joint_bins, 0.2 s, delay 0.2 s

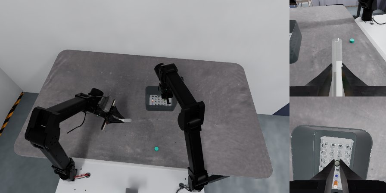R joints 22 134 129 -83 11 105, 437 -155 89, 6 -15 -99, -99 -12 -4, 9. L joints -14 99 58 -39 65 81, 260 75 115, -17 -90 -41, -98 19 -1, 16. Camera -113 -47 942, 54 2 -84, 7 -100 3

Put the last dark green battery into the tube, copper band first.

129 130 134 123 130 53 0 128 128 128 128 128 128 0
